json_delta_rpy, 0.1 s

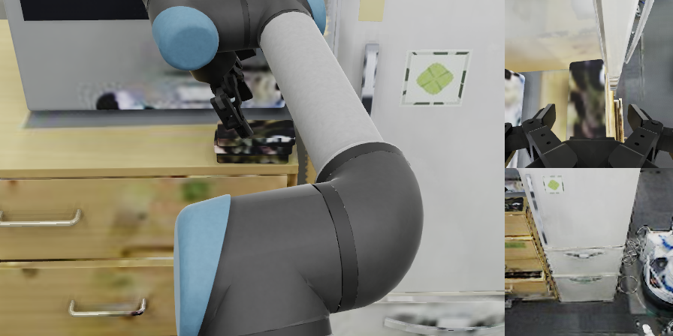R 773 280 141, 19 -41 -89, -98 -8 -17, 85. Camera -183 194 737, 80 6 -59, 8 -100 0

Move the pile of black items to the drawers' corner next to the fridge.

{"arm": {"position": {"x": -10.3, "y": 2.6, "z": 2.2}, "rotation": {"roll": 0.0, "pitch": -1.0, "yaw": -0.1}}}
